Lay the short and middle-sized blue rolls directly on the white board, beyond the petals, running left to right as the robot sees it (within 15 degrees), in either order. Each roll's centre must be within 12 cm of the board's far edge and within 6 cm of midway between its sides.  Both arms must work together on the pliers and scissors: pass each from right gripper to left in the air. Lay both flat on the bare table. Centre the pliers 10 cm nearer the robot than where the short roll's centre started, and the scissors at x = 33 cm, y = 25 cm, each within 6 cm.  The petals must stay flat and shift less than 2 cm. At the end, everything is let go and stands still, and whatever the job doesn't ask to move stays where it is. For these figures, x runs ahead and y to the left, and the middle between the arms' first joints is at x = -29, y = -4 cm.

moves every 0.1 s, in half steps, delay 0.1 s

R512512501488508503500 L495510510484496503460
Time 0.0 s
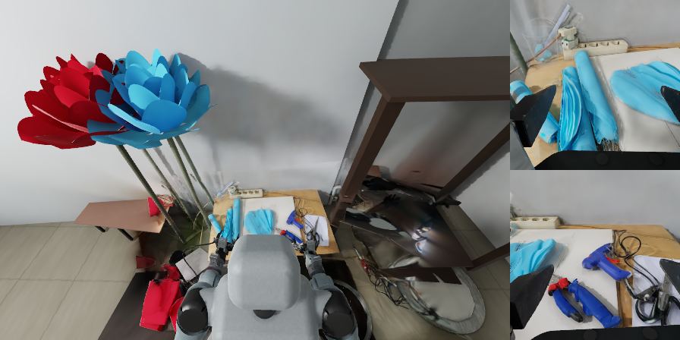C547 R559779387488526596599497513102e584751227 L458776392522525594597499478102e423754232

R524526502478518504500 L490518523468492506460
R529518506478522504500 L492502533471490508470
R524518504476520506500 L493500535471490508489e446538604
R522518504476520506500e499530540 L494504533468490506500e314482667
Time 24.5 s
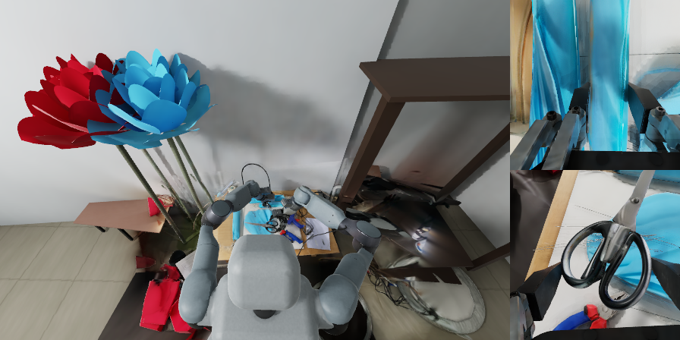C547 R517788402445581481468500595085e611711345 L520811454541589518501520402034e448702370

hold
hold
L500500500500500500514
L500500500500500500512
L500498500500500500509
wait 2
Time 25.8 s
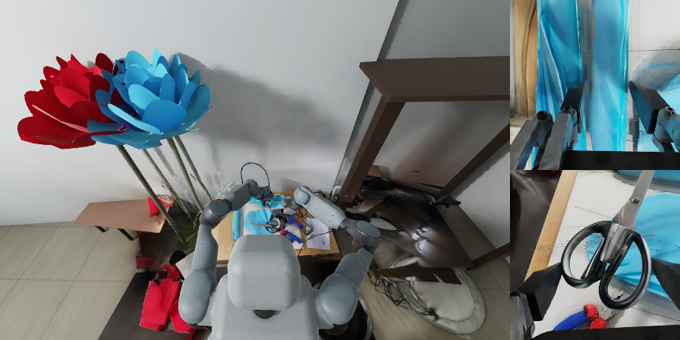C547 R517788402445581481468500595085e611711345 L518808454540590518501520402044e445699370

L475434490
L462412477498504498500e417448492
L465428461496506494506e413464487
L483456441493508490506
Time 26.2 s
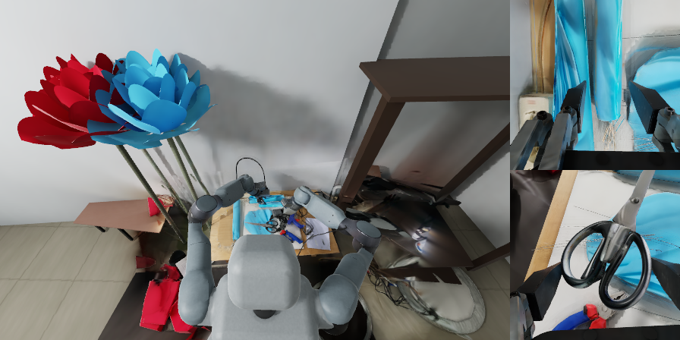C547 R517788402445581481468500595085e611711345 L510795452541590517500519402045e433691369

L484476427491510493500
L483474431491510493500
L481474431489510493500
L481476431489510493500
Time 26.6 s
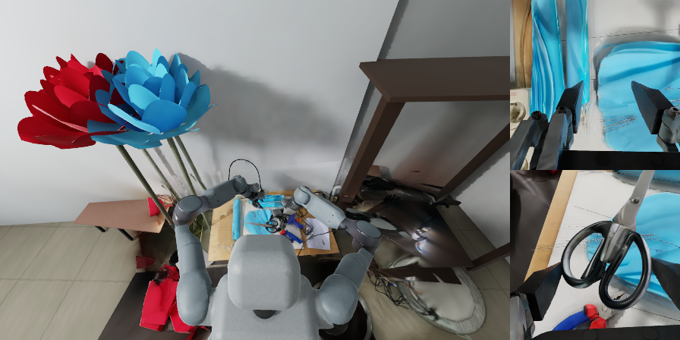C547 R517788402445581481468500595085e611711345 L505789439546588509495513401050e420686366

L489486461496506496500e465500485
L489486459496506496500e463504483
L487482439491508493500
L475482434489510493500
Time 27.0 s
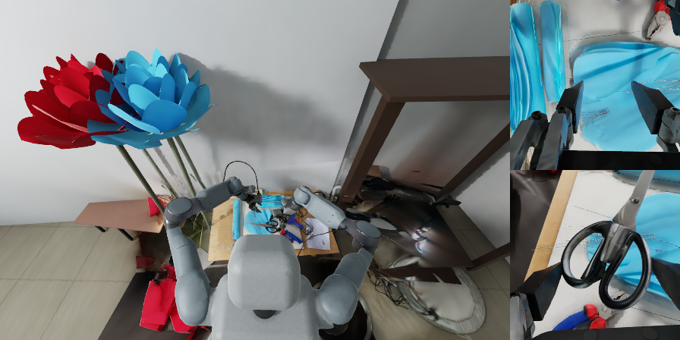C547 R517788402445581481468500595085e611711345 L501785427550586501490507401050e410685361

L487486461496506494500
L489486461496506494500
L481482441492508495500
L475480438492508495500
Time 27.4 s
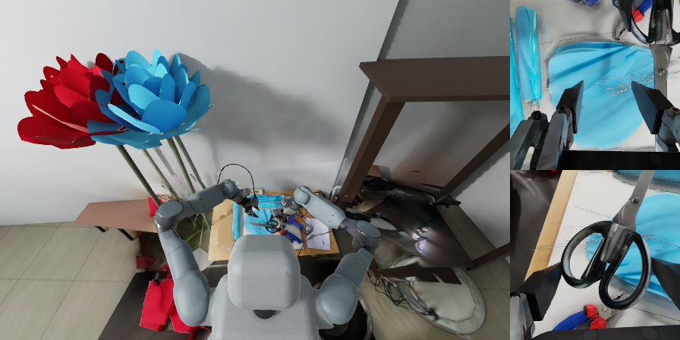C547 R517788402445581481468500595085e611711345 L498782418553584495486503401050e403684358

L489488461496506494500
L506508469e487516491
L516522469498502498500
L515526465496504498500
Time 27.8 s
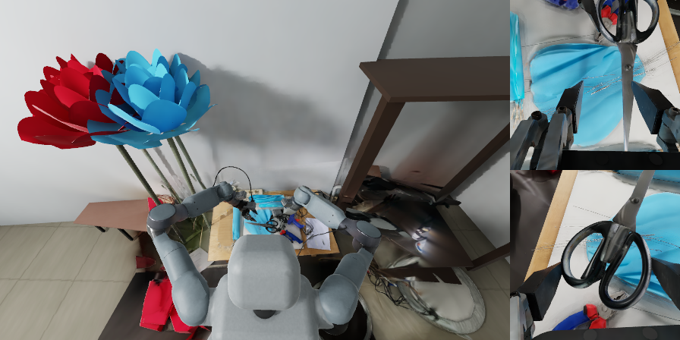C547 R517788402445581481468500595085e611711345 L496781410555583491483501402050e398684354

L512522473
L511518481
L507516481498502498500
L503512488
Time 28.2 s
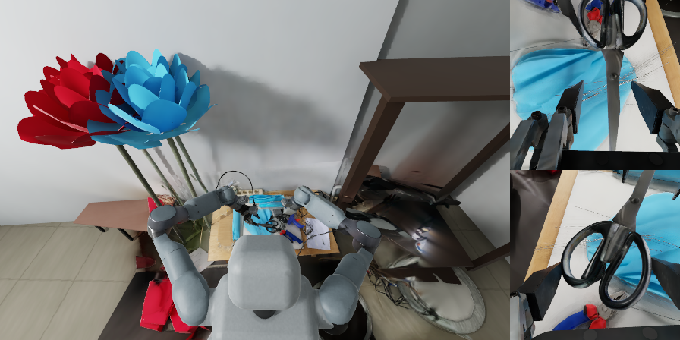C547 R517788402445581481468500595085e611711345 L499784405556582489481500402050e398686354

L504514494
L508514495
L510516495
L510516497
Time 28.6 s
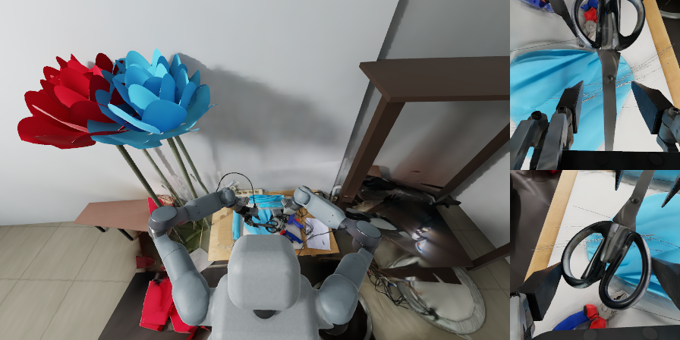C547 R517788402445581481468500595085e611711345 L500787404557582489481500402050e398687354

L506510498500500500460
L500506500500500500460
L500504500500500500462
L500504500500500500481
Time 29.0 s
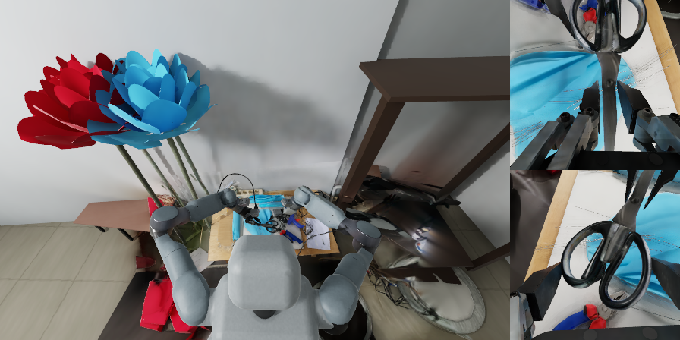C547 R517788403445581481468500595085e611711345 L501788404557582488480500402015e399688355

L500502500500500502487
L500502500500500502487
L498502500500500500487
hold
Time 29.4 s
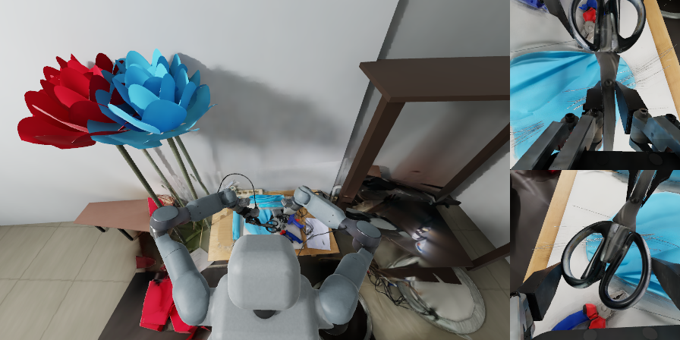C547 R517788403445581481468500595085e611711345 L501788404556582488481500402015e399688355

hold
hold
hold
R500500498500498500518
R500500498500498500518
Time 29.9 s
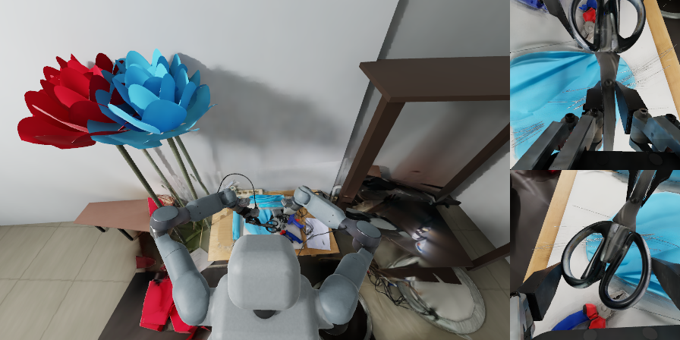C547 R517788403445581481468500595085e611711345 L501788404557582488480500402015e399688355

R500500498500500500515
R500500500500500500506 L504498502
L504496502
L504496500
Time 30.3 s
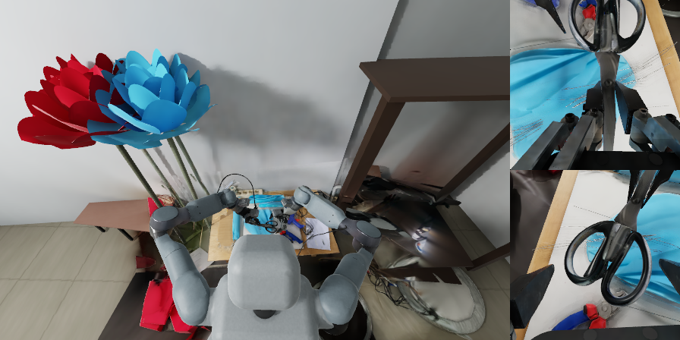C547 R517788402445581481468500595101e611710345 L500789404556582488481499402015e398688354

L504498500
R510486503 L473498494500494500490
R521472506 L445500488500490500490
R523466512 L435500487500490500490
R527460512 L450502502500480500490
R531454512e516460497 L459502517500468500490
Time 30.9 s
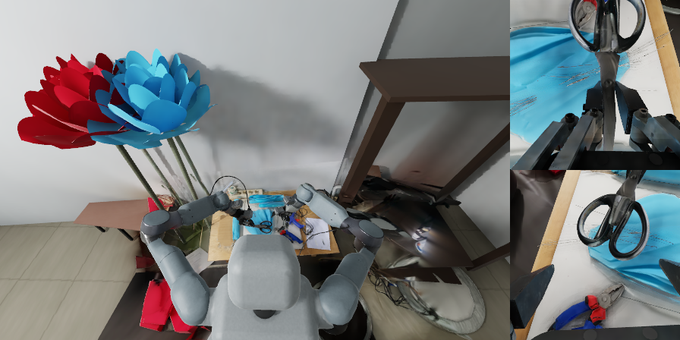C547 R521782403445581480467501594101e613707344 L489789403557582495491499400015e390688347

R537462509500510500500e527462484 L459502521500464500490
R542480503500516500500 L463504517500464500490e463520459
R535504489500518500478 L463504517500464500490e465522459
R523514486500518502478 L465504517500464498490
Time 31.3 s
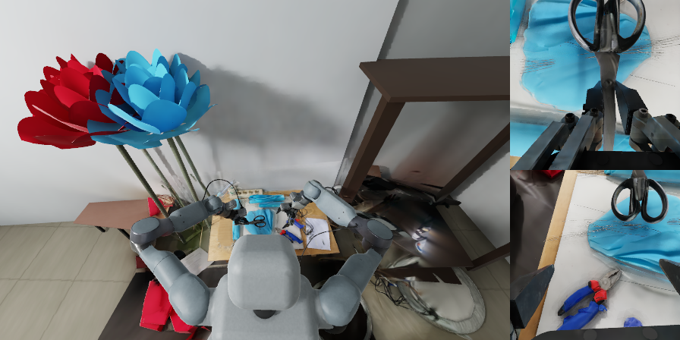C547 R528776405443581485475500597098e618703340 L482789408556582509516500401015e383690340

R517518481500518502484 L463502517500466498490
R519518485500520502500 L463504517498466500490
R517518483500520502500 L463504519500464500490
R517518483500518502500 L463504519500464500490
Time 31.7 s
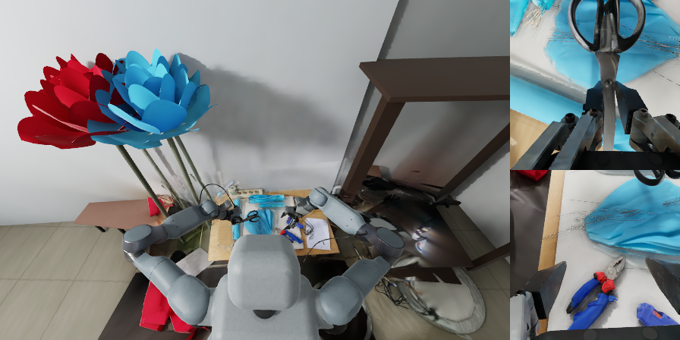C547 R533780403440580495490499599080e625704332 L474790414552582524542500409015e378692333

R519518481498518502500 L461506515500464500490
R519518485498520502500 L463504519500466500490
R519518485500520502500 L463504517500466500490e491496485
R519518483500518502500 L461502519500464500490e493494488
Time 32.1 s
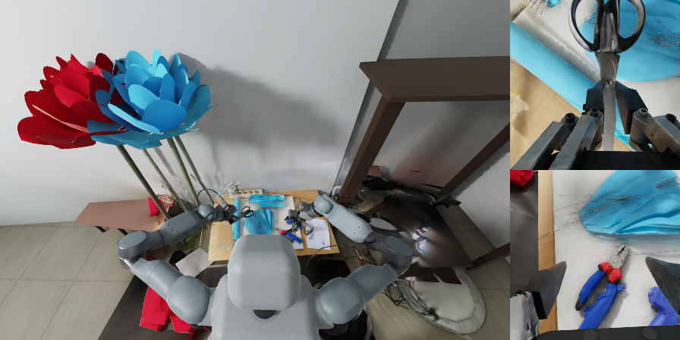C547 R537783400439579503504499600080e630705323 L465791419544582537565499424015e375694329

R519518483500518502500 L459502519500464500490
R519518485500520502500 L459502521502464500490
R519518483500520502500 L461506519500466500490
R519518483500518502500 L463506519500466500490
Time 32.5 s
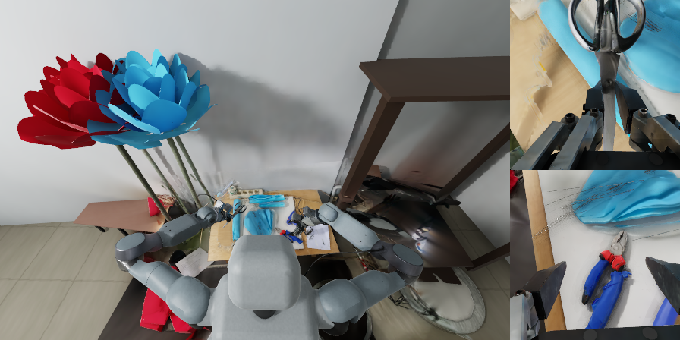C547 R541787398439578513519499598080e634705315 L457792424532582548583500445015e374695327

R519518483498518502500 L462502523502464500490
R521518482498520500500 L463504521500464500490e505496510
R521520484500520500500 L463504521500464500490e509496515
R519518483500518502500 L460500525502466502490
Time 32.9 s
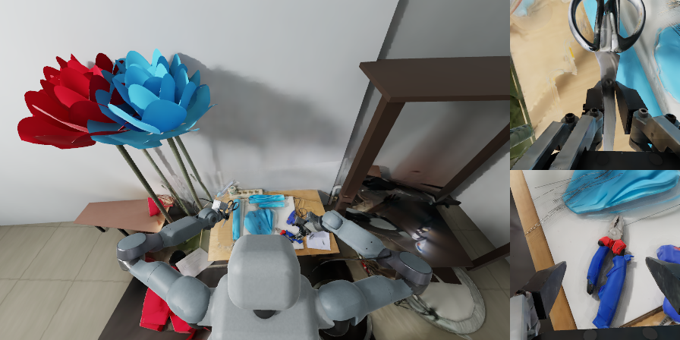C547 R546791395441578522533499594080e637704307 L448793428518582554595499470015e375696328

R519518483500518502500 L458502525502464500490
R519518485500520502500 L460508525500464500490
R517516483500518502500 L469534518500474500490
R515516483500516502500 L479556514500482500490
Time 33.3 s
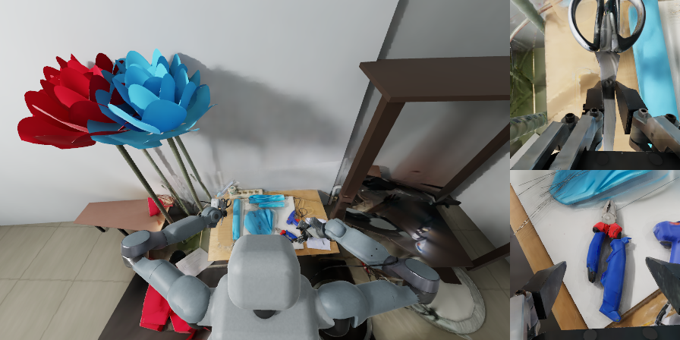C547 R550794392444577530547499588080e639703301 L440794434504582558600499495015e377697331

R511512487498512502500 L482556501498488502490
R509510489498508500500 L490548501
R509510491500508500500 L496542502e506528504
R507510489500508500500 L496542498e506528500
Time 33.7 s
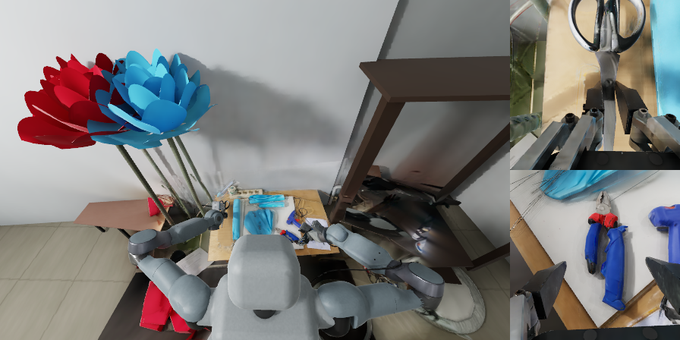C547 R553796391446576536555500584080e640701297 L438805435499582558600500502015e380702334

R505510490500506500500 L498534498
R503506492500504500500 L498524502
R505506492498504500500 L498518502
R504504494 L498512500
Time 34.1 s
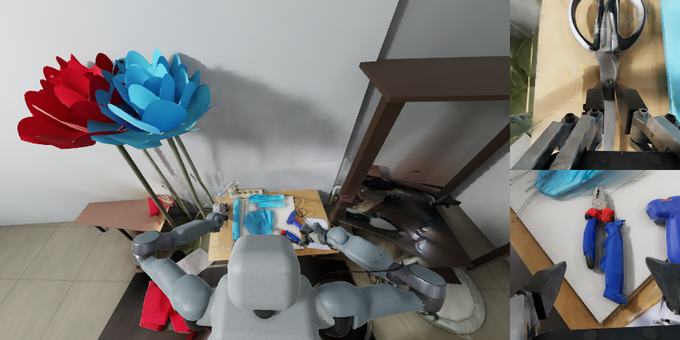C547 R554797390447576538558500582080e640701295 L438810435499582557600500502015e381705335

R506508494500506500500 L498512500
R509512491500510500500 L500512502
R509514485498510502500 L498514500
R509512487498508502500 L498514500
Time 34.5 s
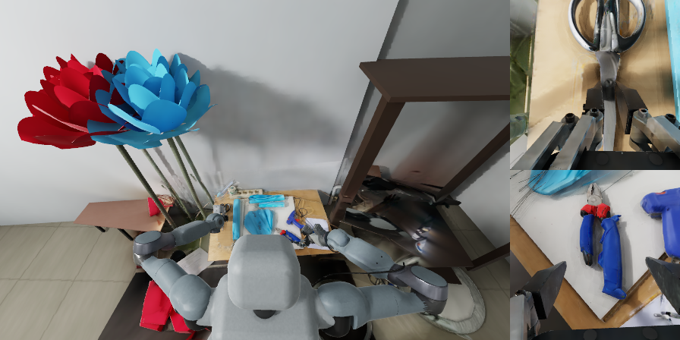C547 R555798389449576541562500578080e641700294 L438813435499582557600500502015e381706335

R507508491 L498510500
R502504494 L498504500
R500502496
R500502496
